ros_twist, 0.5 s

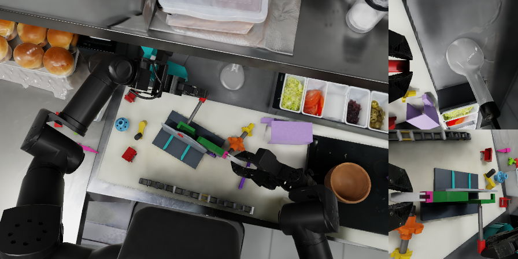R 323 -104 108, 20 65 -73, 95 -31 -1, 15. L 521 44 102, 19 -72 -67, -24 -69 68, 20. Camera 153 -9 1110, 23 6 -97, 23 -97 0

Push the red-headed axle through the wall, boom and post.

right_twist: {linear: {x: -0.002, y: 0.020, z: -0.006}, angular: {x: 0.00, y: 0.00, z: 0.00}}
right_gripper: {position: 0.000}
left_twist: {linear: {x: 0.000, y: 0.000, z: -0.001}, angular: {x: 0.00, y: 0.00, z: 0.00}}
left_gripper: {position: 0.005}
